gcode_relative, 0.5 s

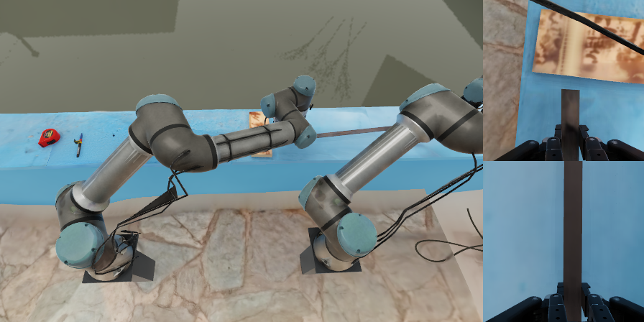R 536 -1042 57, -1 0 -100, -100 -9 1, 23. L 470 -291 60, 0 0 -100, 100 9 0, 23. Camera -179 -41 984, 50 -3 -86, -4 -100 1

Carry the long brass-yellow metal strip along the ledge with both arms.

T1 G91 G1 X1.0 Y-7.8 Z-25.4 A0.0 B0.0 C0.0 S0.4
T2 G91 G1 X1.3 Y-8.1 Z-25.5 A0.0 B0.0 C0.0 S0.0
